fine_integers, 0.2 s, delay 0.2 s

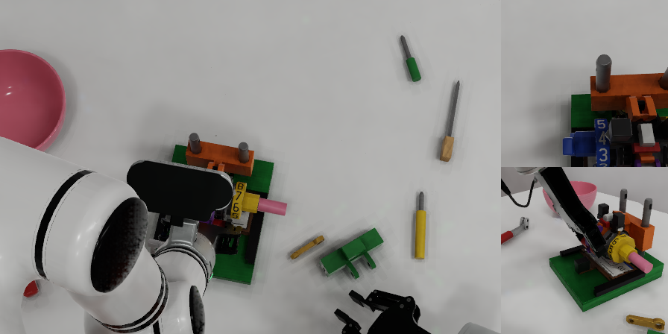R 223 -118 78, 60 60 -53, 71 -70 0, 22. L 338 42 71, 45 -11 -89, -28 -96 -1, 47. Camera 102 9 1035, 30 -3 -95, -9 -100 0
22332,-11827,7780,-22698,-9508,-12640,2243,33849,4168,7140,29732,-4237,7268,4724

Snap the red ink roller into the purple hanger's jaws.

22340,-11830,7782,-22701,-9496,-12635,2280,33934,4176,7235,29640,-4238,7447,6200
